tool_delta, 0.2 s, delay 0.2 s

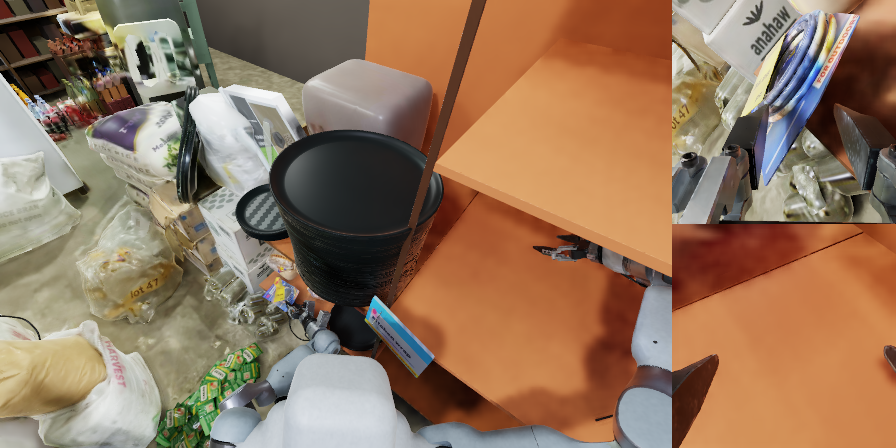R 617 700 567, -37 59 72, 90 5 42, 101. L -191 1259 661, -57 34 74, 72 64 26, 42. Camera 1305, 1 74 67, 100 -1 0

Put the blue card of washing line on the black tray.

L497474473485514508458
